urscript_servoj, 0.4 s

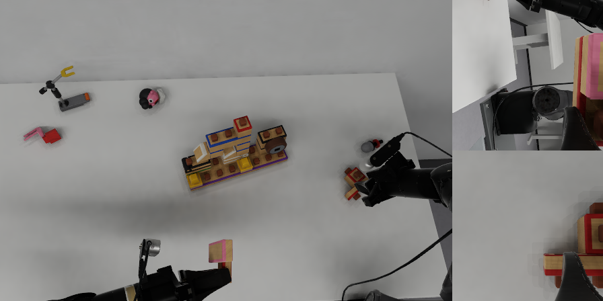R joints -29 89 -39 43 41 -96, 283 -339 65, 37 31 -88, 59 -81 -4, 34. L joints -76 57 -15 -9 -26 -70, 77 5 217, 25 -95 -20, -14 -24 96, 31. Camera 5 1 853, 43 -3 -90, -6 -100 1
servoj([-0.5055, 1.5448, -0.6785, 0.7522, 0.7216, -1.6743]) # right
rq_move(167) # right
servoj([-1.3298, 0.9900, -0.2685, -0.1628, -0.4471, -1.2149]) # left
rq_move(176) # left

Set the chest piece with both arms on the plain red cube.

servoj([-0.5105, 1.5527, -0.6983, 0.7732, 0.6976, -1.6957]) # right
rq_move(168) # right
servoj([-1.3344, 0.9806, -0.2709, -0.1507, -0.4749, -1.2077]) # left
rq_move(204) # left
